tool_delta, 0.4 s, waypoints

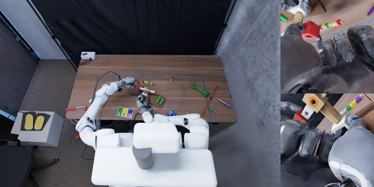R 12 1283 694, 45 0 90, 90 2 -45, 38, tips -54 -141 240, -51 -190 240, -25 -147 137, -3 -149 133, 15 -155 126. L -49 1207 720, 47 87 -12, 23 0 97, 25, tips -71 150 226, -72 185 227, -35 153 129, -16 156 127, 5 164 120. Camera 1321, -2 88 48, 100 2 0

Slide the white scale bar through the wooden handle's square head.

R497501499500499499462i500501500 L495500502500500500475i500500500r500500500
